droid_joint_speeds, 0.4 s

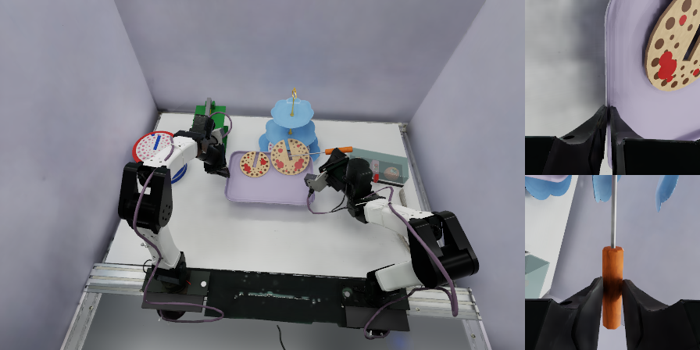R joints 20 83 34 33 -2 -107, 413 -185 189, 89 36 -27, 14 36 92, 20. L joints -8 100 73 -39 19 -17, 364 190 106, 34 -38 -86, 1 -91 41, 4. Camera -194 35 921, 56 3 -83, 6 -100 1

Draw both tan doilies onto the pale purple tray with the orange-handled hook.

[0.19, -0.25, -0.16, -0.11, 0.20, 0.04, 1.00, 0.00, 0.00, 0.00, 0.00, 0.00, 0.00, 1.00]
